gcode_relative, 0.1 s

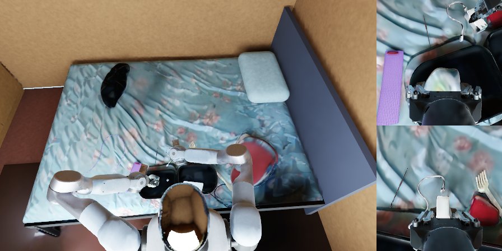R 554 38 58, 34 6 -94, 15 -99 -1, 31. L 407 206 62, 32 -13 -94, -36 -93 0, 84. Camera -97 -13 1471, 54 -3 -84, -7 -100 -1

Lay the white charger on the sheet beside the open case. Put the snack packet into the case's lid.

T1 G91 G1 X1.4 Y-0.2 Z-5.5 A0.0 B0.0 C0.0 S0.0
T2 G91 G1 X0.6 Y-0.2 Z-5.5 A0.0 B-0.1 C0.0 S43.3
